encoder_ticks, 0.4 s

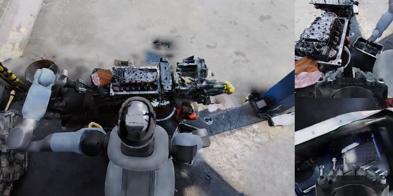R joints -34 60 -79 36 56 -10 7, 265 -399 62, 20 -14 -97, 75 -62 24, 23. L joints 96 -6 -74 -95 -41 14 84, 385 351 773, 16 -69 -71, -97 -23 0, 23. Camera -182 -42 1813, 46 2 -89, 7 -100 1
1658,2731,1154,2458,2680,1932,2129,23,3144,1980,1206,972,1583,2212,3004,23

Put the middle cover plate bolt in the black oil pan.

1712,2579,1140,2677,2641,1958,2137,24,3144,1980,1206,972,1583,2212,3004,24
